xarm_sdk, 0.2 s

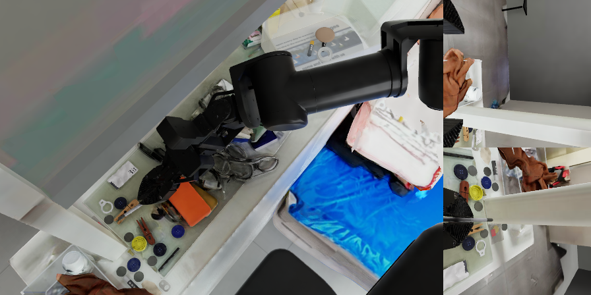R 425 -19 67, 21 81 -54, 97 -25 0, 5. L 271 232 172, 96 -12 -25, -12 -99 1, 105. Camera 180 36 773, 26 -31 -91, -76 -65 0
right.set_servo_cartesian([425.3, -19.0, 67.0, -179.8, -57.2, 75.2])
right.set_gripper_position(40)
left.set_servo_cartesian([271.3, 232.0, 172.4, 178.8, -75.4, -6.0])
left.set_gripper_position(850)

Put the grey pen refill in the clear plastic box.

right.set_servo_cartesian([405.8, -65.7, 78.3, -179.8, -57.2, 72.7])
right.set_gripper_position(0)
